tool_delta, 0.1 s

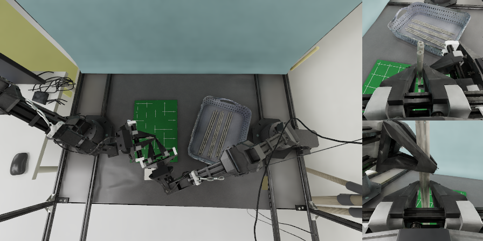R -121 653 99, -37 -12 92, 93 0 37, 17. L -114 616 104, 85 45 28, 26 10 -96, 4. Camera 809, 0 96 27, 100 0 0

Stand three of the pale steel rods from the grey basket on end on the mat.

R479502502499500497499 L488497504501498502499
